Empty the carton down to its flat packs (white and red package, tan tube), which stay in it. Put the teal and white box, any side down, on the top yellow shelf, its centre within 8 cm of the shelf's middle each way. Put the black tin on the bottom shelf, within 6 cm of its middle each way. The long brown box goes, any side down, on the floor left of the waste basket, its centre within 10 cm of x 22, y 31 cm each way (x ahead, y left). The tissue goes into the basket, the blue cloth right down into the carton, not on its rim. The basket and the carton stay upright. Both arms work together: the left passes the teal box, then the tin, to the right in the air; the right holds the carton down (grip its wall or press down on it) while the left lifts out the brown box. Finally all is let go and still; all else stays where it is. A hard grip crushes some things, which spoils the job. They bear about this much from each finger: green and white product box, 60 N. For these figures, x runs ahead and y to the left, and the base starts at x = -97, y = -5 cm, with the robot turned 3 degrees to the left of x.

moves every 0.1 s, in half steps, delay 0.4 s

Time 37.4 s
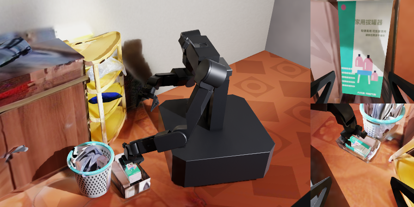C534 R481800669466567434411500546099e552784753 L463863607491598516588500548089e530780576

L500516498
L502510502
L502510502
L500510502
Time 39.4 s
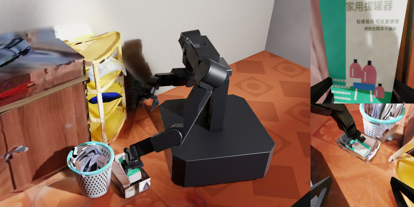C534 R481800669466567434411500546099e552784753 L464872606492599515589500546072e525778578

R501494480491504482500 L500448500
R498490471487504482500 L492426501505500507490
R495486469486506484500 L496422485503500507490
R489484478491504491500 L495442483501498506490
R490482476489504490500 L496440485504500513490
R490482474488506486500 L506428489508502515490
R489484478491502493500 L505450479502500514490
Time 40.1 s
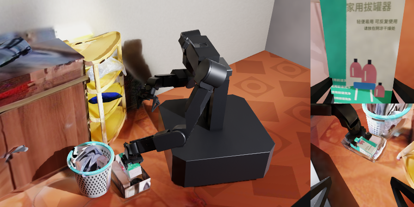C534 R483801666472568432413513548099e553786751 L465862609494599515590498545071e530780577

R489484478489502490500 L505458479505504521490
R492484476488506484500 L516456486510508526490
R491482468486506484500 L527454480509510532490
R491480466484506483500 L530458478511510532490
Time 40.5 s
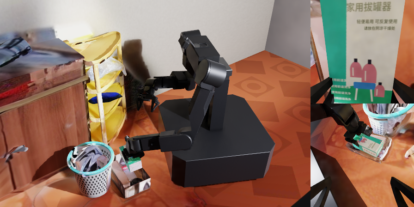C534 R483800663477566429417524550099e552788746 L466851610489598519590502543071e538782573

R486482471486506484500 L529452484511510532490
R491480470487506482500e479504478 L527452486509510534490
R488482472487508482500e478504484 L532454491511512534490
R493482470488504484500 L534456489511512532490
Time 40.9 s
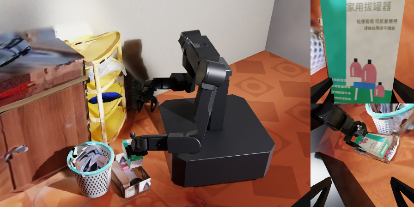C534 R484799659482564425423538551099e551790742 L469844611473592529591514539071e549783567

R493484468488504484500 L536458492509512530490
R493480465484504483500 L535456493509514530490
R492490460488504486500e479502480 L535456495511514532490
R488498462491504491500e474500486 L533462493510512528490
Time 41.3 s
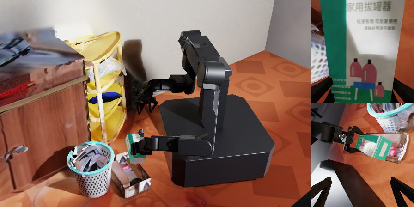C534 R483798654488560421433553551099e550791738 L473836610454579541588532535071e561780559

R493496470494500497500 L527476494504508515490
R489498478 L519482493502504511490
R492498472 L513478494504504513490
R492500474 L518484491500506510490
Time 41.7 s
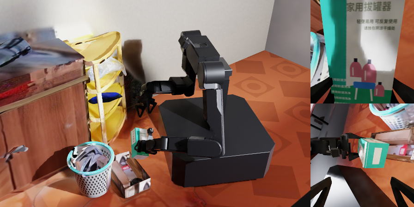C534 R484798648492555417442565549099e549792734 L478828611442562552581549533071e571776553

R489496478e477498494 L514486488499504508490
R487494480498500502500e476498496 L509484491501504508490
R491496482 L511482494501504508490
R490498486 L513486492499504506490
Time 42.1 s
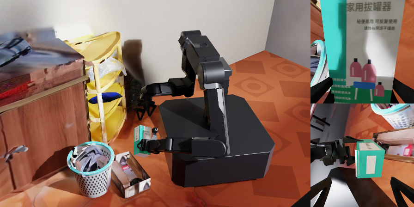C534 R484800644493554416443567549099e547793732 L481826611438554557578554532071e576775551

R490496486 L513486492501504506490
R490492488 L508490491
R489486490 L508494489
R489486492 L506494489
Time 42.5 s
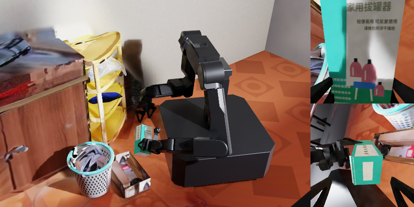C534 R483801641493554416444567548099e546793731 L483824611437550559575557532071e578774551

R489486492 L506494489
R489486492 L506494489
R493490495 L506494489
R496494497 L503494494
